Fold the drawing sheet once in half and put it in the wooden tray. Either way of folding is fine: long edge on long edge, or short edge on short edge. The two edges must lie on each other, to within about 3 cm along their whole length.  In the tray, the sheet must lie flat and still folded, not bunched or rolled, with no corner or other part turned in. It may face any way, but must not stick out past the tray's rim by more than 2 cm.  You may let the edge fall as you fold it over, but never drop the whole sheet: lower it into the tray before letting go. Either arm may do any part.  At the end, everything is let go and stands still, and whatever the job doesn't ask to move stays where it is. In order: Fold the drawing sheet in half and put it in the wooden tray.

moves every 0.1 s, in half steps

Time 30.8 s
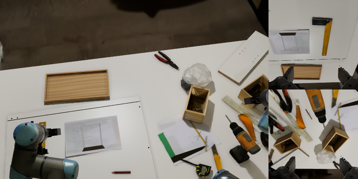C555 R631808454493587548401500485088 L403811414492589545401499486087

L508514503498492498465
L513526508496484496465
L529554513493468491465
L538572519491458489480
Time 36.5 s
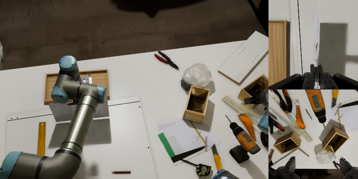C555 R631808454493587548401500485088 L425851484499600506512506401008

L441526628508504501492
L444528632508504501492
L460530634508502501492
L470532637506500501492
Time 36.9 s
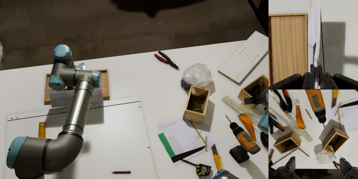C555 R631808454493587548401500485088 L416856508499599511510511401008

L480532633508500501492
L483532627508500501492
L486530617508500501492
L489530611508500501492
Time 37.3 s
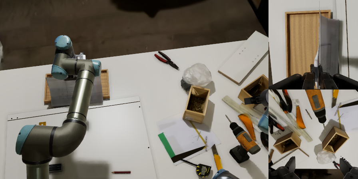C555 R631808454493587548401500485088 L414861528499599515510515402008

L489528595508500501492
L490528585508500501492
L491520561
L495514546
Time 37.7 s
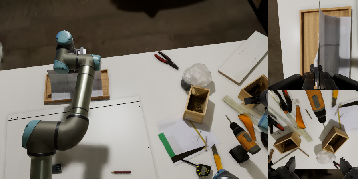C555 R631808454493587548401500485088 L412866545498598520510520402008

L498506520
L499504508
hold
hold
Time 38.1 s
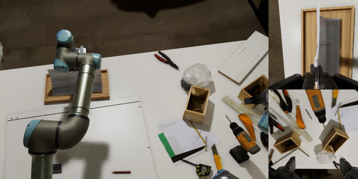C555 R631808454493587548401500485087 L412867547498598519510520402008

hold
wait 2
L499514492
L500530482
L502556464498500500492
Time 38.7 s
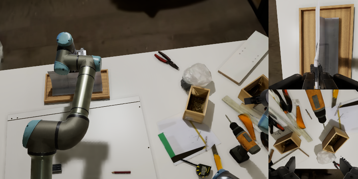C555 R631808454493587548401500485087 L412870545498598520510520402008

L503570454496500500492
L506584446494500499492
L508584447494500499492
L508576453
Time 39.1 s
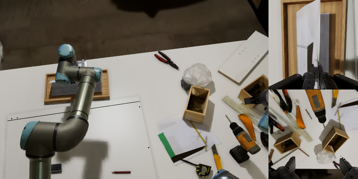C555 R631808454493587548401500485087 L412886535498599516510516402008

L507566459494500499492
L507556475
L506552485
L504554498496500500492
